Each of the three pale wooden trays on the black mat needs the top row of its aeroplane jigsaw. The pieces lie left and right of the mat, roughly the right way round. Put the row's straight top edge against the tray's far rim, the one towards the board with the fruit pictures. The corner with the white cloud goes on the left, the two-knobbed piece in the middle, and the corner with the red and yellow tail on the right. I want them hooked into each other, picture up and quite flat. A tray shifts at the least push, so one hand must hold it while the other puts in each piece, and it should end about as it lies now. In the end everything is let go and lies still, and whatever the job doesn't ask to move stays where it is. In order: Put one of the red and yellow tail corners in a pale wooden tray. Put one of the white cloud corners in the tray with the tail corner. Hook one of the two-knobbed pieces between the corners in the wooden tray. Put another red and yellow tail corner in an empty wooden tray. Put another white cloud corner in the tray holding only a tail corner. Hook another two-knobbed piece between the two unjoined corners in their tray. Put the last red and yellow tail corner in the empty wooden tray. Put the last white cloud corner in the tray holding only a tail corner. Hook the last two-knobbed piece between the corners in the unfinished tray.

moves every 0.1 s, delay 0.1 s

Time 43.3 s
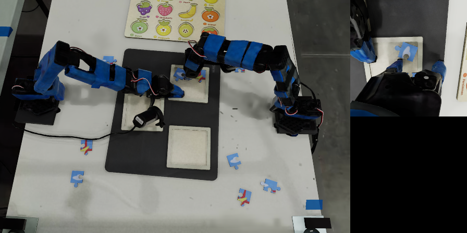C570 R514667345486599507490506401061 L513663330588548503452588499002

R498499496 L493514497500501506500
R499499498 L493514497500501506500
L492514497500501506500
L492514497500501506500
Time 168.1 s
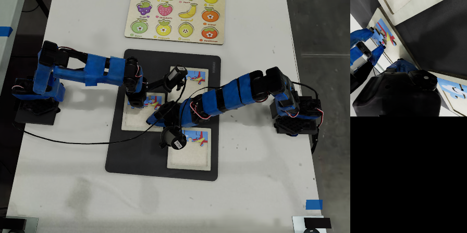C570 R490669308423563494444436553000 L483666325504600501495501400027

R508510498500499495505 L502498498
R507510499500500495505 L502498497
R507510498500499495506 L502498498
R508511498500499495506 L502497498
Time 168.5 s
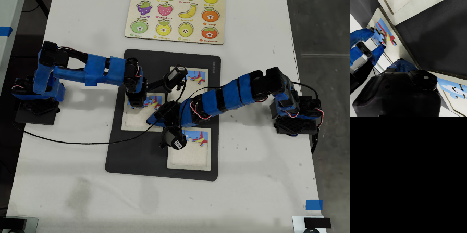C570 R490669308423563494444436553000 L483666325504600501496501400027

R507510498500499495505 L502498498
R508511498500499495505 L501498498
R508510498500499495506 L501498498
R508511498500499495506 L501498498
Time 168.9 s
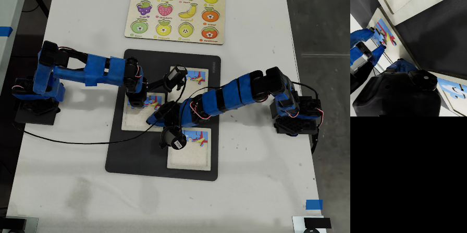C570 R490669308423563494444436553000 L483666324504600501496501400027

R507510498500499495505
R508510498500499495505
R508511498500499495506
R508511498500499495506
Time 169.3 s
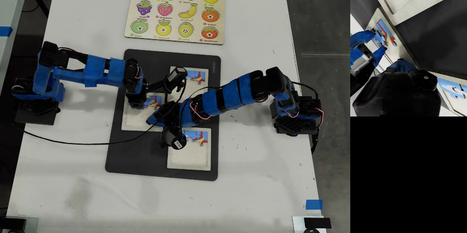C570 R490669308423563494444436553000 L483666324504600501495501400026

R508510498500499495505
R508511498500499495505 L501500504500498500500
R508511498500499495506 L503500506
R507510498500499495506 L502500505
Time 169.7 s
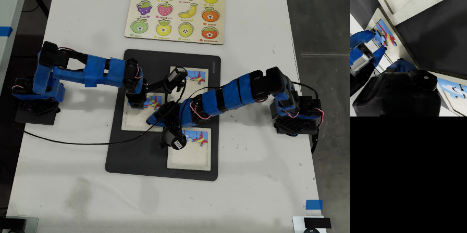C570 R490669308423563494444436553000 L483666324505600501495501400026

R507510498500499495505 L501501504
R508511498500499495505 L500500503
R508510498500499495506 L500500503
R507510498500499495506 L500500502
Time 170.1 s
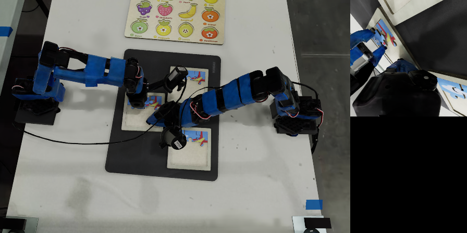C570 R490669308423563494444436553000 L483666324505600501496501400026

R507510498500499496505 L500500503
R508511498500499495505
R508510498500499495506
R508511498500499495506
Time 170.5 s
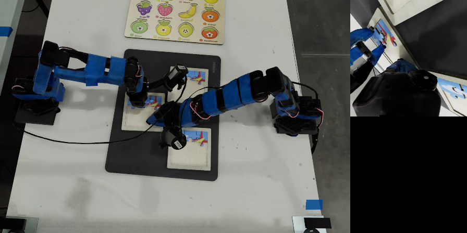C570 R490669308423563494444436553000 L483666325505600501497501400026

R508511498500499495505
R507510498500499495505 L500501500500499501514
R507510498500499495506 L500500500500499500507
R508511498500499495506
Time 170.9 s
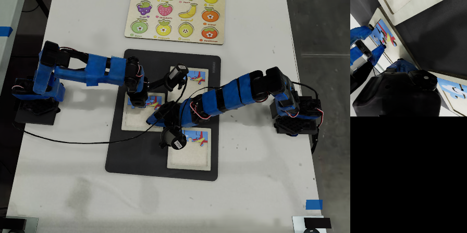C570 R490669308423563494444436553000 L484666325506600501497501400032

R507510499500499495505
R507510498500499495505
R508511498500499495506
R508511498500499495506
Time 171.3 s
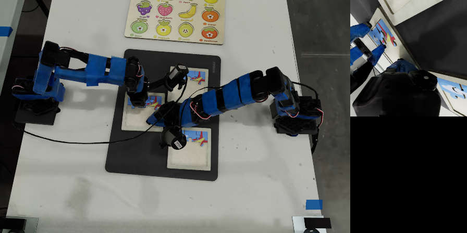C570 R490669308423563494444436553000 L484666325506600501497501400034

R508511498500499495505 L499500494500501502528
R508511498500499495505 L497501487500502505528
R507510498500499495506 L498506493500502504518
R507510498500499495506 L500510499
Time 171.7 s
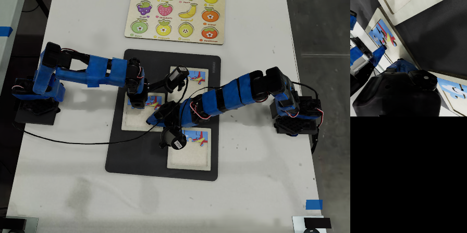C570 R490669308423563494444436553000 L483667324501600501497501400059

R508510498500499495505 L501505506500500499500
R508511498500499495505 L504499509
R508511498500499495506 L503500510
R507510498500499496506 L501501507
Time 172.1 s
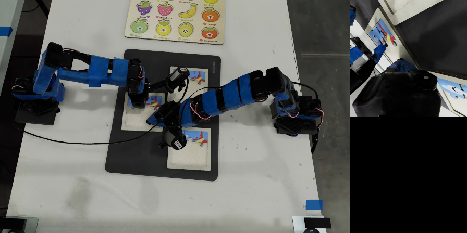C570 R490669308423563494444436553000 L483668325502600501496501400061

R508510498500499495505 L500502497
R507510498500499495505 L500503490500500501500
R507510498500499495506 L504502492
R508510498500499495506 L506503494
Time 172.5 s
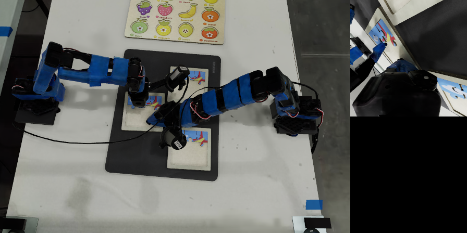C570 R490669308423563494444436553000 L484668325502600501497501400061

R508511498500499495505 L503504502
R508510498500499495505 L498504509500501503500
R508511498500499495506 L498502507500500501500
R508511498500499495506 L499500504500499499500
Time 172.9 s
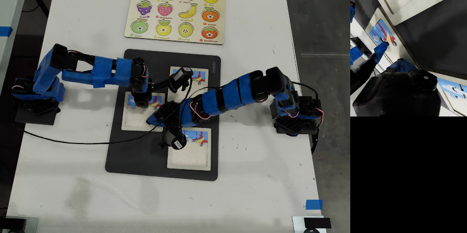C570 R490669308423563494444436553000 L485668325502600501495501400061

R507510498500499495505 L499499503
R508511498500499495505 L497500503
R508510498500499495506 L497501498500500501500
R508511498500499495506 L498502494500500502500
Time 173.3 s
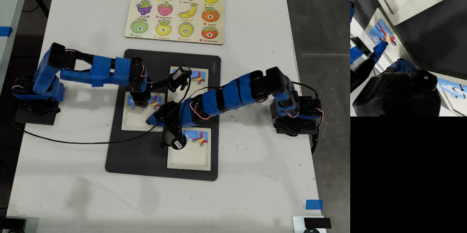C570 R490669308423563494444436553000 L485668326503600501496501400061

R507510498500499495505 L500495494
R507510498500499495505 L502488495500501499500
R508511498500499495506 L501484497
R508511498500499495506 L501481497
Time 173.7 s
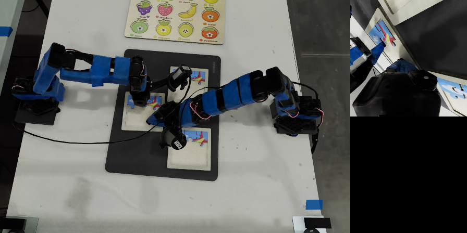C570 R490669308423563494444436553000 L484666325500600501496501400061

R508511498500499495505 L502486497
R508510498500499495505 L502494497
R507510498500499495506 L501497496
R508511498500499495506 L501497497
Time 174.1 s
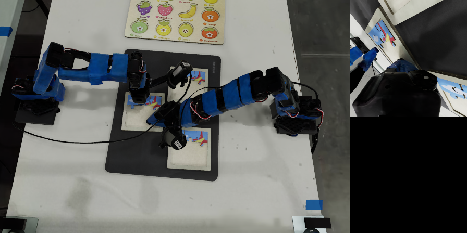C570 R490669308423563494444436553000 L484662325501600501496501400061

R508511498500499495505 L501497497
R508511498500499495505 L501497497
R508511498500499495506 L501498497
R507510498500499495506
